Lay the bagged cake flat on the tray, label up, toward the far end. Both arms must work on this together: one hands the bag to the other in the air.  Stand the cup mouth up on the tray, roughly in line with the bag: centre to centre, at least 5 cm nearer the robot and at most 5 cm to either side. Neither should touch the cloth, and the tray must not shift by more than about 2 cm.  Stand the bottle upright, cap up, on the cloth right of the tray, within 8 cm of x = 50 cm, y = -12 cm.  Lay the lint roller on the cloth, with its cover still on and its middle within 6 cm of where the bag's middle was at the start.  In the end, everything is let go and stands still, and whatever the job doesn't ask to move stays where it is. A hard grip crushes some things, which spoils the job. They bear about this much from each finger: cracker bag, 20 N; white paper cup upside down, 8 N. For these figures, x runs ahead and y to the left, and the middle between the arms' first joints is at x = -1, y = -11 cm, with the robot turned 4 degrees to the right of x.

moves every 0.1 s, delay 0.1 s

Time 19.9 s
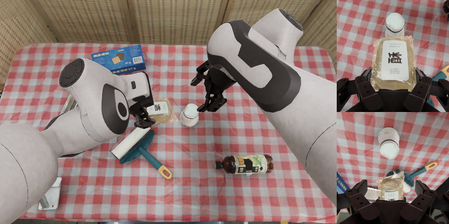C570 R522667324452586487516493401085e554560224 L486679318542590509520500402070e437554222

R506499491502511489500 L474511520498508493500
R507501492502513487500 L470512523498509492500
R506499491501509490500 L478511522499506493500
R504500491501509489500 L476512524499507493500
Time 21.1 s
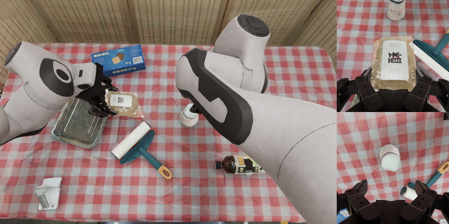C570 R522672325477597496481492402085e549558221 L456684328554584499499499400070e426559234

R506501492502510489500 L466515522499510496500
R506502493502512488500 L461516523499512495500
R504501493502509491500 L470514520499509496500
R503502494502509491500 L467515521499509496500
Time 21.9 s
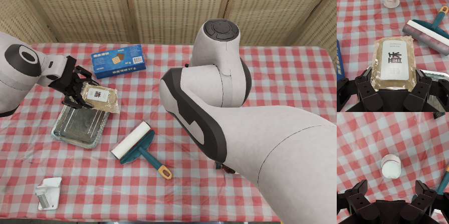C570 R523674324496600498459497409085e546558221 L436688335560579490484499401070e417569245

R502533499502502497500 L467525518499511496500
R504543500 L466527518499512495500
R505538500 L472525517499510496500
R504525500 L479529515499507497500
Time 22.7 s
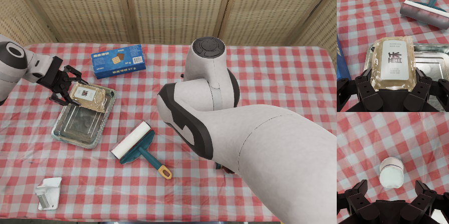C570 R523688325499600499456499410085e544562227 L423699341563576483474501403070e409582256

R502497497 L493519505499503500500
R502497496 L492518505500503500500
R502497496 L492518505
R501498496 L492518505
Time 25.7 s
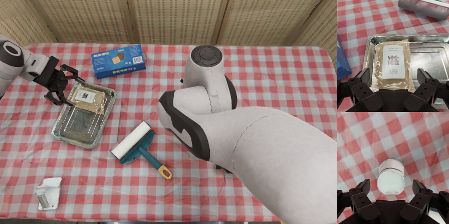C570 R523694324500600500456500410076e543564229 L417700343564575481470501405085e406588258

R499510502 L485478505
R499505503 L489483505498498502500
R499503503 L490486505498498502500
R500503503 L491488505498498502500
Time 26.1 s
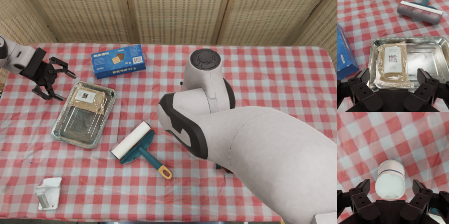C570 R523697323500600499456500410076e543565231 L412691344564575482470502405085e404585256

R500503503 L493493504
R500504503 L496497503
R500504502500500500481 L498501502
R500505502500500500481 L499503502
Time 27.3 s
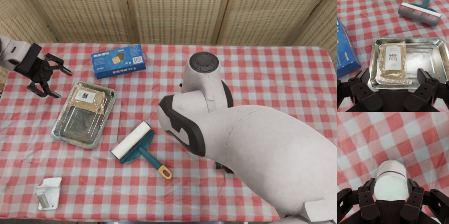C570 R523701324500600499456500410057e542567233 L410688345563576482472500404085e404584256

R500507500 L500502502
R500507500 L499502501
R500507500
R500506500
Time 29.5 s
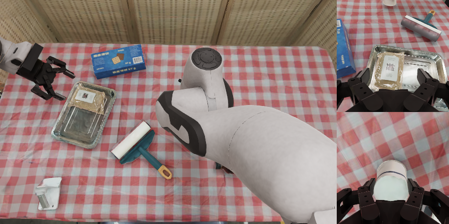C570 R519695327492600504455501411057e543565230 L416686341571568481484489402085e404583254

R496464477511499524500 L536470467487478487500
R495466476511499523500 L536471466487478487500
R492466476512498523500 L535472466487477488500
R491466477513498522500 L534473466486477488500
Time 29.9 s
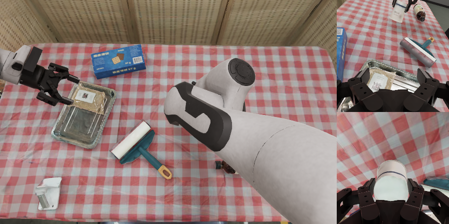C570 R516688325468593515454498411057e549560225 L425679334581557487501476403085e406575249

R490466477513498522500 L534474467486477489500
R490467478514499522500 L534475468487477489500
R489466479513498522500 L533476468487477490500
R488465479514498523500 L532477468486476490500
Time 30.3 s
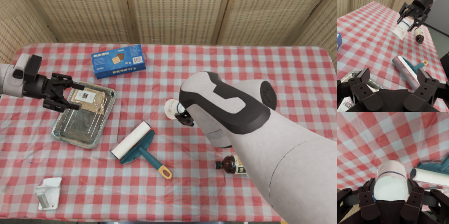C570 R512683322447581525454498411057e552557220 L434672326589545496515461409085e408568241

R487464481514498523500 L531477468486476491500
R487463481515498523500 L531478468486476491500
R487463482515498523500 L530478468486476491500
R486462482516499524500 L530478467486476491500
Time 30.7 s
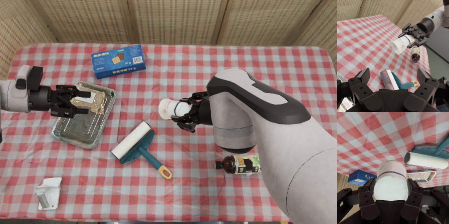C570 R509678318430564532455496411057e554556217 L443665319594534508527445421085e412560232

R487462483517500524500 L529479467485476492500
R488462484517501524500 L528480467485476492500
R490462485518501524500 L528480467485476492500
R490462487518502524500 L528481466485477492500
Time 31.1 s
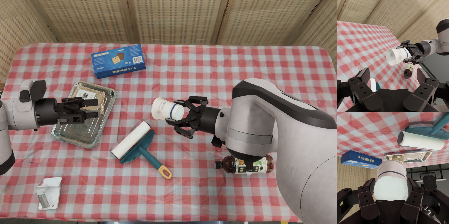C570 R504672314417541537457495410057e556555216 L452659312594526522534431436085e417554221

R491463489518502524500 L528482465485477493500
R491465490518503524500 L528482465484477493500
R491468492518504524500 L528482465484477493500
R492470494517504525500 L527482464484477493500
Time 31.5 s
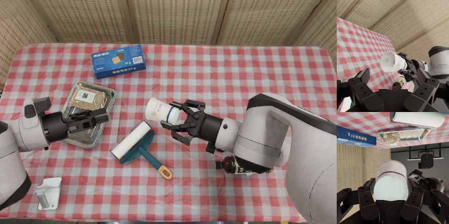C570 R500664310410515540459495409057e559556217 L461652306591520537536418455085e425549207

R493471495517505525500 L526485467485477493500
R494471497517505525500 L525488471485477493500
R498477500514506518500 L516494476489483495500
R501480502512506514500 L513500484493488498500
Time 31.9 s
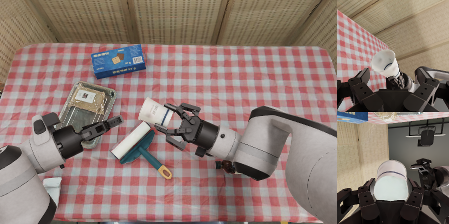C570 R496658306409489540461495408057e563560224 L471647300584518551534410474085e433548189

R502480504511506511500 L510504493496492500500
R502478505511506510500 L509507500497493500500
R503478507510506509500 L510509501497495500500
R503480507510506508500 L509509502497495501500
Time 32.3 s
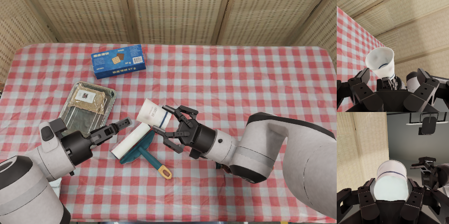C570 R494657305411478539461495408057e565563228 L476645298582518554534408479085e436549182

R503481507509507507500 L507510503497495501500
R504482507509507506500 L506510504497496501500
R504482507508507506500 L506510504497496501500
R503482506508506506500 L506510505497496501500
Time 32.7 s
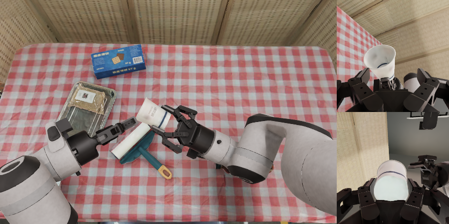C570 R494656305412473539461495408057e566565230 L479645298582518555534408479085e436549182

R503482507508506506500 L505511505497496501500
R504483507508506505500 L503512504497496501500
R504484507508506504500 L500512504497496501500
R505485507507506503500 L498512503497496501500
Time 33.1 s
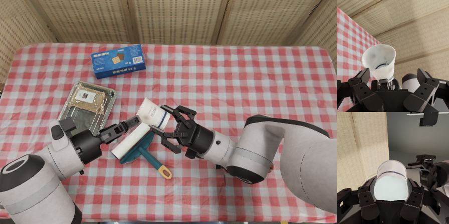C570 R493655304413471539461495408057e566566231 L481644299582517555534408479085e437549182

R505485507507506503500 L498512503497496501500
R505485507507506503500 L498512503497496501500
R504487506506505502500 L499510502498497501500
R503492503504504501500 L499507501
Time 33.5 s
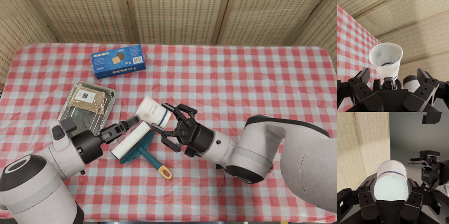C570 R494653306414467540458498409057e567566231 L481646300580519556534408482085e436548183

R501496501 L499503501
hold
hold
R500500498
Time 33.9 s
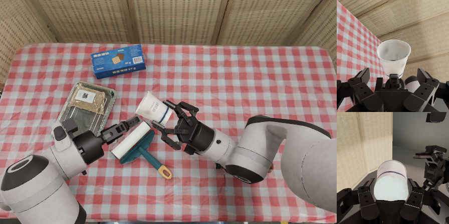C570 R495651307416465541456500410057e567566231 L480648300580520557535408484085e436548184

R500500498
R500500498
hold
hold
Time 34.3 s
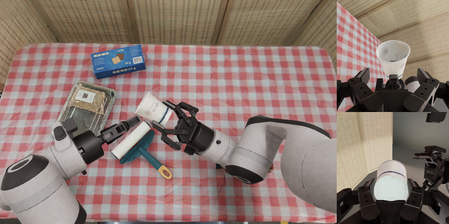C570 R495651306416466541456500410057e567566231 L480647300580520557535408483085e436548184

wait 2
L507502504
L514503509500499500500
L520506513
L523507515
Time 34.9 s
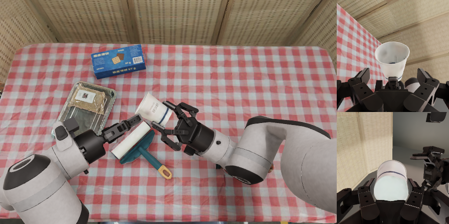C570 R495652306416466542456500410057e567566231 L482647301579519558535408483085e436548185

L519507514
L515507513
L512507512500499501500
L510506510
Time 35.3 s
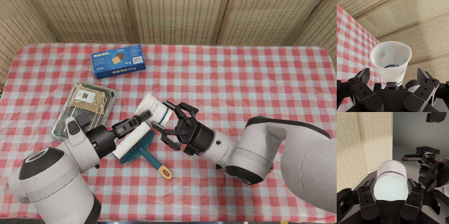C570 R495652306416466542456500410057e567566231 L487649305579519558535408483085e436548190

L510504508
L508502506
L507502506
L507502507
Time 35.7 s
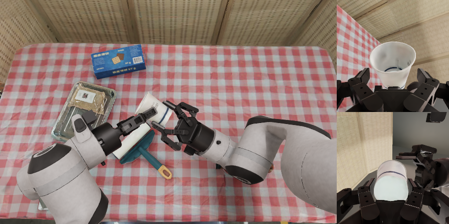C570 R495651306416466541456500410057e567566231 L490650307578520559536408483085e436548193

L508502507
L506502506
L504502504
L502501503
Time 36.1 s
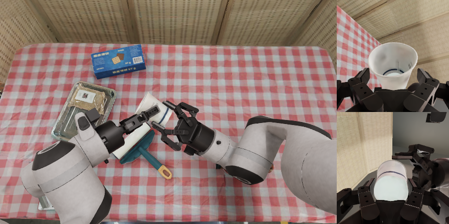C570 R495651306416466541456500410057e567565230 L492650308578520559536408483085e436548195

L501501502
L501500502
L501500502
hold
hold
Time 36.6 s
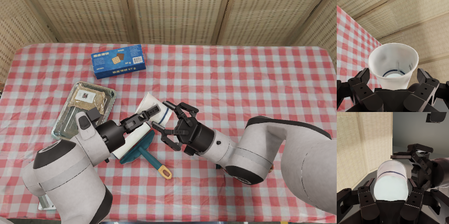C570 R495651306416466541456500410057e567565230 L492650308578520559536408483085e436548196

hold
hold
hold
hold
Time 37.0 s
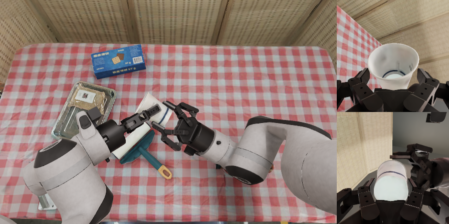C570 R495651306416466541456500410057e567565230 L492650309578520559536408483085e436548196

hold
L500500500500500500480
L500500500500500500480
L500500500500500500482
hold
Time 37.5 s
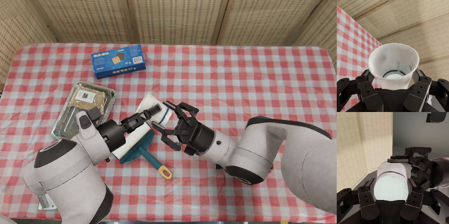C570 R495651306416466542456500410057e567565230 L492650309578520559536408483067e436548196

hold
hold
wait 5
R500500500499500500528
R501501500499500500528
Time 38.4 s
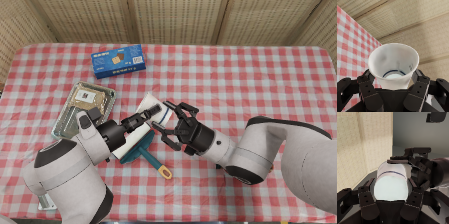C570 R495651306416466542456500410058e567566230 L492650309578520559536408483065e436548196

R513506493499500500527
R526511487499500500514
R537515481
R532511481
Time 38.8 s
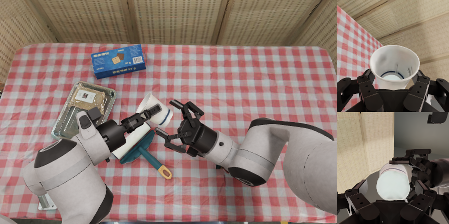C570 R498653305416467543454499411085e568566230 L492650309578520559536408483065e436548196

R529513478499498498465
R525516475498498495465
R514515477494499489466
R505513480490500484482
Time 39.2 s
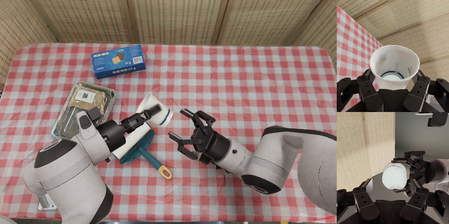C570 R507658301416471545453498412060e570565229 L492650309578520559536408483065e436548196

R495509483487499480500
R489504486486500478500
R485501489486501478500 L486506501504504504500
R482501488486501479500 L472512502508508507500
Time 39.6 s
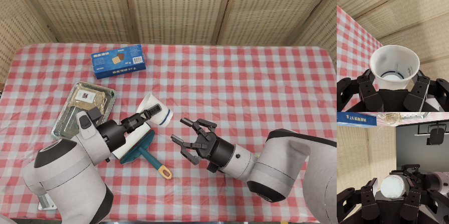C570 R508664298413493549451495413050e565558220 L492651309578520559537409482065e436548197

R485500489489500483500 L469514502509509508500
R487503489489501484500 L461516503510511508500
R489506491489502484500 L459519502512513509500
R491508493490502486500 L466516501510512508500
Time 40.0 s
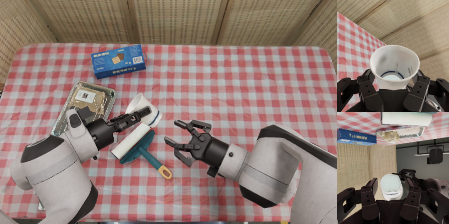C570 R503664296415516549449494414050e554551205 L483654309580523555544415471065e433548201

R489507493490501486500 L464517501511513508500
R488508493489501484500 L464518500511514509500
R489507494490501486500 L469514499510513508500
R488505495490501485500 L466515499510513508500
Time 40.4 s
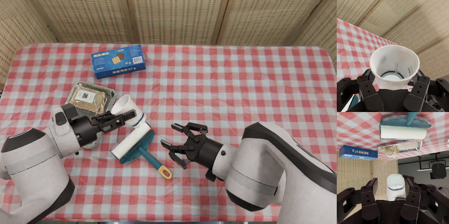C570 R501667295420535548446492416050e549549197 L472660311583526550549425457065e429549208

R487505496490501484500 L464517498511515509500
R488504498491501486500 L469514497510513508500
R486505498491500486500 L465515498510513508500
R486506497489500484500 L463517497511515509500
